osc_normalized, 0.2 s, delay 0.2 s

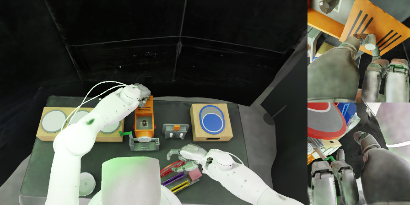R 284 -138 208, -27 67 -69, -92 -39 -1, 38, tips -50 -71 199, -47 -118 199, -26 -78 97, -6 -80 91, 13 -87 80. L 618 7 161, 0 0 -100, 97 -23 0, 17, tips -42 83 193, -43 109 193, -25 78 97, -4 81 92, 15 85 82. Camera 48 -43 1220, 48 0 -88, 4 -100 2

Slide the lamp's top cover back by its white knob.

[0.000, 0.000, 0.000, 0.000, 0.000, 0.000, 0.16, 0.000, 0.000, 0.000, 0.000, 0.000, 0.000, 0.000, 0.000, 0.000, 0.000, 0.000, 0.000, 0.000, 0.000, 0.000, -0.002, 0.001, -0.005, 0.000, 0.000, 0.000, 0.25, -0.003, -0.006, 0.002, -0.002, 0.006, 0.002, 0.000, 0.000, 0.000, 0.000, 0.000, 0.000, 0.000, 0.000, 0.000]
